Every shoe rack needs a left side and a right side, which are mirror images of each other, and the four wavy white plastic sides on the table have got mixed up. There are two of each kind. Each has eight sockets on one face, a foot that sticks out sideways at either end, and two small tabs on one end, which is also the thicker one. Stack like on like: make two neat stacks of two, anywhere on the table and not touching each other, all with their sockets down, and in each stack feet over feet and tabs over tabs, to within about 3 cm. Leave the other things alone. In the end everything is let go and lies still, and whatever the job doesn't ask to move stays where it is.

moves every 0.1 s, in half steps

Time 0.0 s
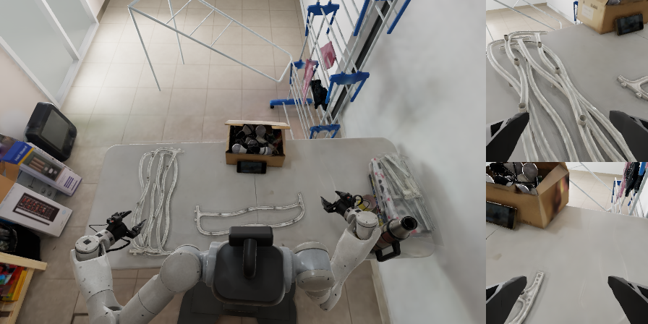C561 R612793368469556576593501537083e587783262 L387795339540557571588497452083e410739232

L512502501498502502460
L522502503498506504460
L550506507494514506471
L572510509489518509490
L605512515485526513500
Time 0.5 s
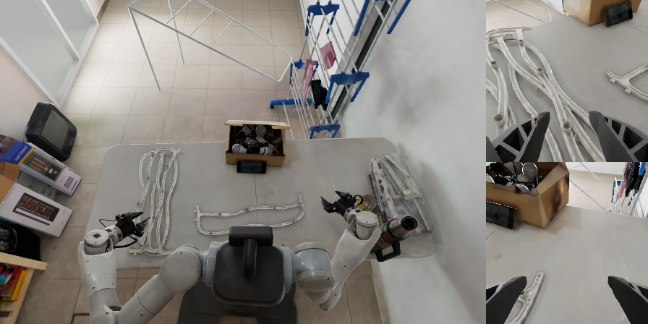C561 R612793368469556576593501537083e587783262 L396796340543562565584499446041e409738232

L623514516483532517500
L637514517483536517500e480496525
L639516515483536515500e473502538
L641512519485536515500
L639514517485536517500
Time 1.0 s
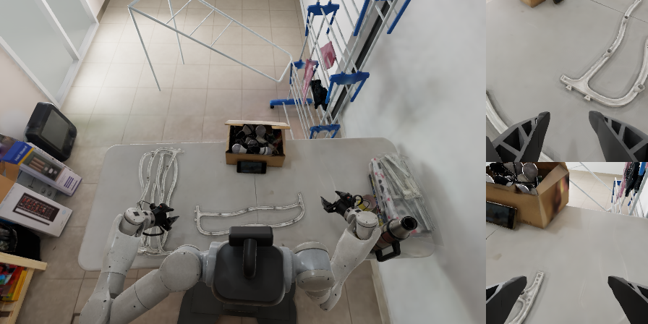C561 R612793368469556576593501537083e587783262 L432801345548580538562500422041e401734245

L642516511487536517500
L640516509487534515500
L638514503487532515500
L632516499489530517500
L633520491491530519500
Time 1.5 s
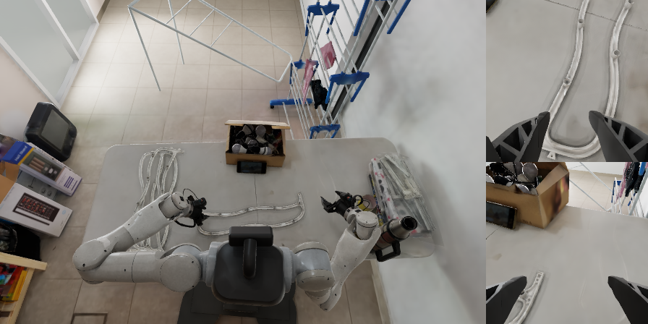C561 R612793368469556576593501537083e587783262 L468805348543589516539497408041e393719283

L629522486493530520500
L630530480495528516500
L629534482497526512500
L626542480499526510500
L623544482501524508500e632508623
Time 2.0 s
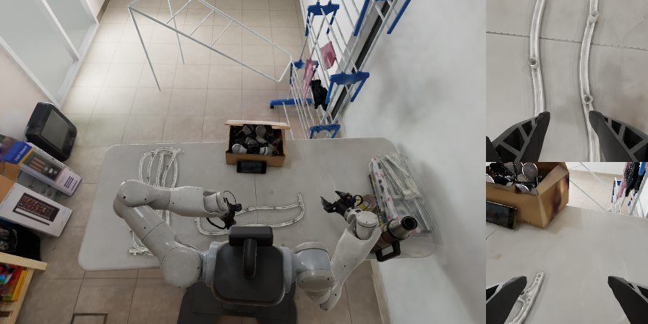C561 R612793368469556576593501537083e587783262 L502813343533594504516498401041e415709328

L605542481502518506500e628502593
L585536488504516504500
L557524492502510502500
L536514496500506502500e561488524
L516508501e539478513
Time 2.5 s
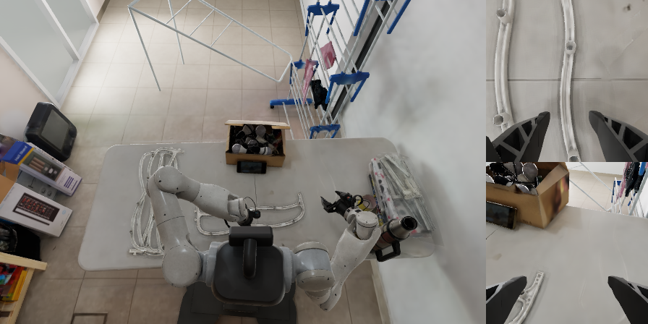C561 R612793368469556576593501537083e587783262 L519820340531595501506499400041e437710342

L502502506
L496500504
L498500502
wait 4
L502510502
L506520502
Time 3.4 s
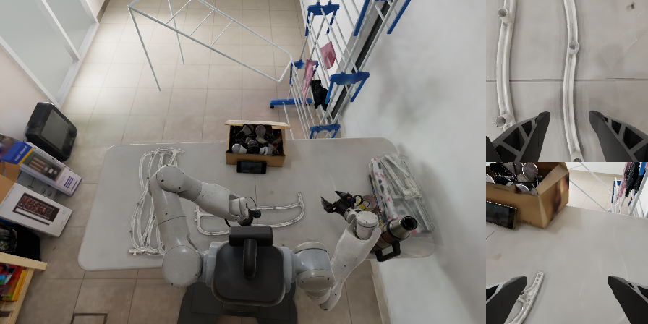C561 R612793368469556576593501537083e587783262 L519821340531595502506500400041e440709343

L510540503e543504513
L514556505502500498500e557508516
L510550507
L510538501
L510526501e544498507
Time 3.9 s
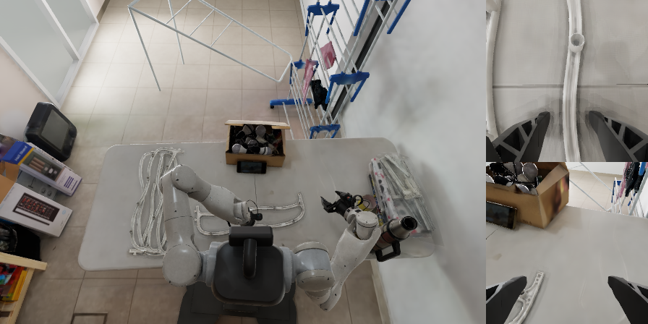C561 R612793368469556576593501537083e587783262 L522832341532595502506500400041e449713345

L508522501e550486507
L502512506502502502460
L500504502500500500460
L500500500500500500474
L500500500500500500487
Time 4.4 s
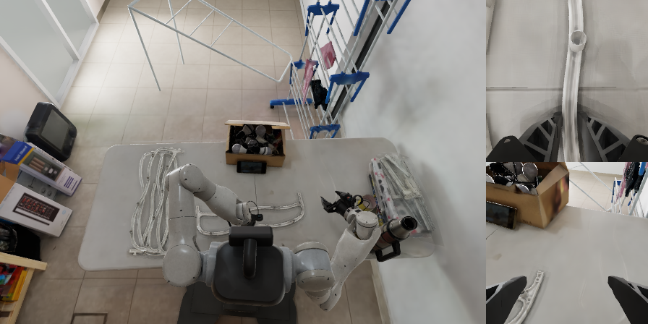C561 R612793368469556576593501537083e587783262 L523834341532595502506501400015e455710346

L500500500500500500487
L500500500500500500487
L500490498
L500482500
L502464500e516452495
L502450500e519438491
L502442502
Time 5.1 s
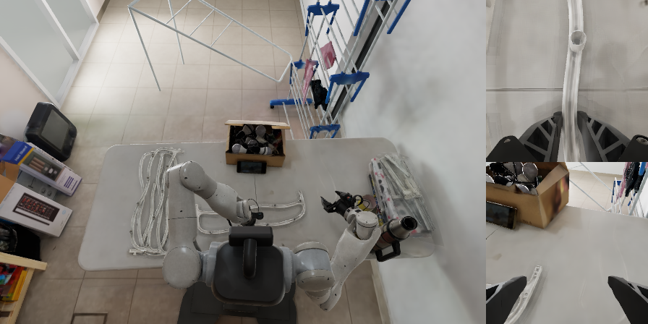C561 R612793368469556576593501537083e587783262 L523826341531595502506500400015e456702345

L500440500
L502452498
L502470498
L502486498
L502494500e506490496
